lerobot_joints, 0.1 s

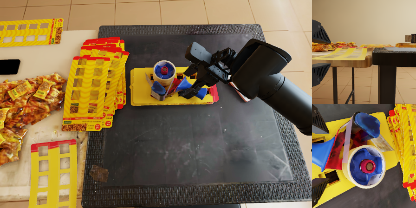R joints -60 -15 57 -80 -15 65 47, 562 48 53, 16 47 -87, 94 -33 0, 86. L joints 79 23 30 -80 -65 -30 72, -8 512 11, 99 8 -11, -11 -1 -99, 41. Camera 190 172 749, 39 -2 -92, -4 -100 0
{"right_j1.pos": -59.7, "right_j2.pos": -15.1, "right_j3.pos": 57.2, "right_j4.pos": -79.8, "right_j5.pos": -15.4, "right_j6.pos": 65.0, "right_j7.pos": 46.7, "right_grip.pos": 79, "left_j1.pos": 79.2, "left_j2.pos": 22.7, "left_j3.pos": 30.1, "left_j4.pos": -79.8, "left_j5.pos": -64.7, "left_j6.pos": -30.0, "left_j7.pos": 72.0, "left_grip.pos": 38}

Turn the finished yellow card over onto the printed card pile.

{"right_j1.pos": -60.4, "right_j2.pos": -16.3, "right_j3.pos": 56.9, "right_j4.pos": -81.9, "right_j5.pos": -15.8, "right_j6.pos": 66.8, "right_j7.pos": 47.4, "right_grip.pos": 80, "left_j1.pos": 77.6, "left_j2.pos": 22.9, "left_j3.pos": 30.0, "left_j4.pos": -79.5, "left_j5.pos": -64.5, "left_j6.pos": -29.9, "left_j7.pos": 70.6, "left_grip.pos": 37}
